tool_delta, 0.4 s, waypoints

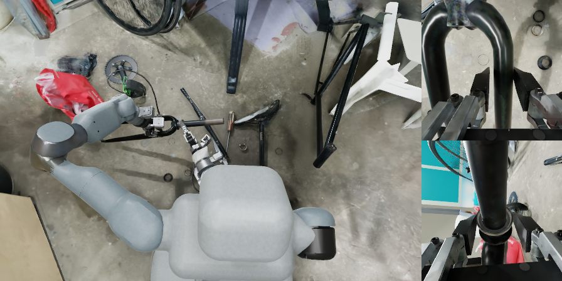R -124 1287 501, -46 12 88, 21 98 -2, 46. L -227 1302 465, 35 94 -1, 2 -2 -100, 27. Camera 1531, 0 95 31, 100 0 0

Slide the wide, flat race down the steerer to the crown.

R490499507500500499454 L500501500500500500473
